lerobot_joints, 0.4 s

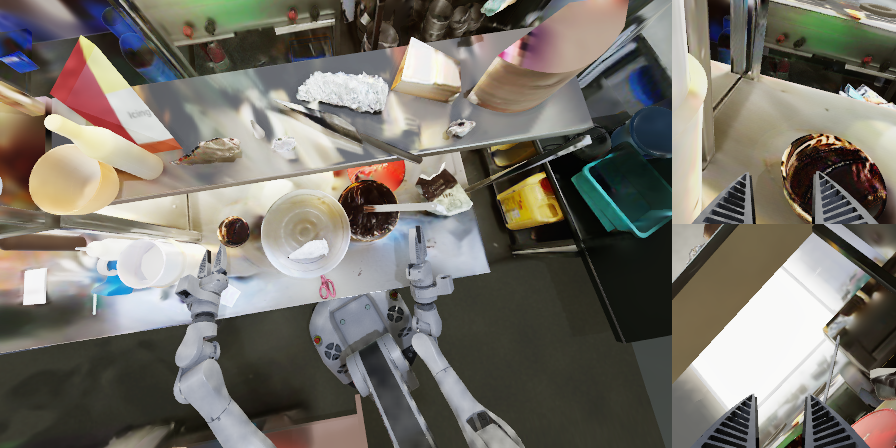R joints -80 10 4 -81 59 46 39, 423 -346 174, 91 -32 27, -5 -72 -69, 38. L joints 39 20 -3 -89 -22 47 -12, 715 286 108, 80 -20 -56, -13 -98 17, 49. Camera 483 -86 920, 12 -6 -99, -50 -87 -1
{"right_j1.pos": -80.5, "right_j2.pos": 9.6, "right_j3.pos": 3.7, "right_j4.pos": -81.4, "right_j5.pos": 58.7, "right_j6.pos": 46.2, "right_j7.pos": 39.2, "right_grip.pos": 32, "left_j1.pos": 38.6, "left_j2.pos": 19.9, "left_j3.pos": -3.1, "left_j4.pos": -88.5, "left_j5.pos": -21.6, "left_j6.pos": 46.8, "left_j7.pos": -12.5, "left_grip.pos": 40}

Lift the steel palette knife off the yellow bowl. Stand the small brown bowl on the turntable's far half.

{"right_j1.pos": -74.5, "right_j2.pos": 11.1, "right_j3.pos": 1.3, "right_j4.pos": -74.6, "right_j5.pos": 70.4, "right_j6.pos": 52.7, "right_j7.pos": 43.0, "right_grip.pos": 33, "left_j1.pos": 38.6, "left_j2.pos": 19.9, "left_j3.pos": -3.1, "left_j4.pos": -88.6, "left_j5.pos": -21.6, "left_j6.pos": 46.8, "left_j7.pos": -12.5, "left_grip.pos": 42}
